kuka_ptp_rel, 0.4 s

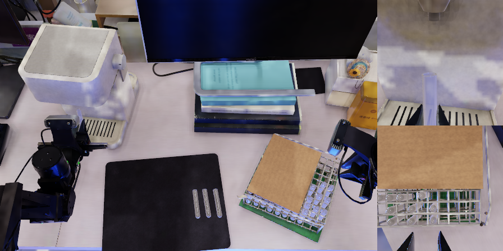R joints -12 98 88 -73 -27 -74, 347 -294 162, 17 41 -89, 90 -43 -3, 19. L joints 3 113 44 63 4 0, 506 315 100, 99 -2 -16, -2 -100 3, 10. Camera 3 -1 866, 54 4 -84, 2 -100 -4

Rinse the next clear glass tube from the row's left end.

R: GRIP(18.1)
L: PTP_REL {A1 0.73, A2 9.90, A3 3.34, A4 15.16, A5 1.93, A6 -0.48}
L: GRIP(5.2)
